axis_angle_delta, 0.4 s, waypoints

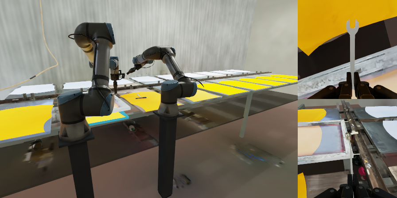R 829 -338 200, 13 84 -53, 99 -15 1, 4. L 551 -100 74, 0 -1 -100, -94 34 0, 7. Camera -823 330 438, 83 -48 -29, -50 -87 0

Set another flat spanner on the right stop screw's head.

right position: 0.0 0.0 0.0; gripper: 0.0
left position: 3.6 4.4 -2.8; rotation: 0.00 0.00 1.00 20.3; gripper: 0.0
